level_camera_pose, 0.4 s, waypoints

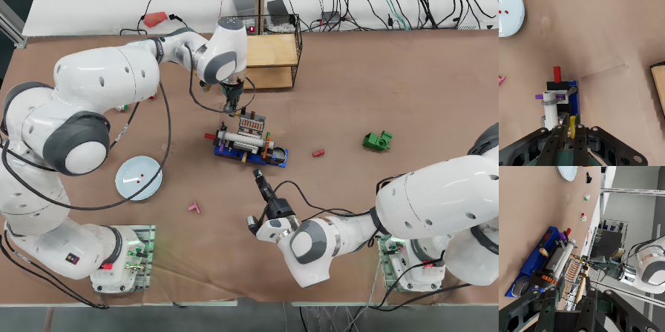R 14 826 258, -40 27 88, -29 -95 16, 35. L -78 882 521, -6 98 -19, 25 19 95, 10. Camera 1055, -2 94 33, 100 2 0
R504706314460527588471405516035 L481721380494598481525519595010

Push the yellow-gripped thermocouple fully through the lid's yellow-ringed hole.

R504706314460527588471405515035 L481721380494598481525520595031
